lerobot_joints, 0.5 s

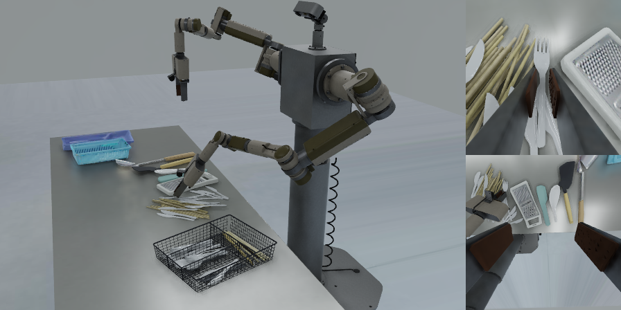R joints 22 36 -106 -72 -104 -124, 426 -388 382, -1 -1 -100, -4 -100 1, 84. L joints 39 109 -55 -20 62 -71, 514 -166 29, 53 -24 -82, -33 -94 6, 15. Camera 952 1671 878, -33 -88 -34, -94 35 0
{"right_j1.pos": 22.4, "right_j2.pos": 36.4, "right_j3.pos": -105.9, "right_j4.pos": -71.9, "right_j5.pos": -104.3, "right_j6.pos": -123.7, "right_grip.pos": 100, "left_j1.pos": 39.0, "left_j2.pos": 109.5, "left_j3.pos": -55.4, "left_j4.pos": -20.0, "left_j5.pos": 62.4, "left_j6.pos": -70.8, "left_grip.pos": 18}

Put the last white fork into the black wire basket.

{"right_j1.pos": 22.4, "right_j2.pos": 36.4, "right_j3.pos": -105.9, "right_j4.pos": -71.9, "right_j5.pos": -104.3, "right_j6.pos": -123.7, "right_grip.pos": 100, "left_j1.pos": 39.6, "left_j2.pos": 109.7, "left_j3.pos": -54.7, "left_j4.pos": -19.4, "left_j5.pos": 61.9, "left_j6.pos": -70.8, "left_grip.pos": 17}
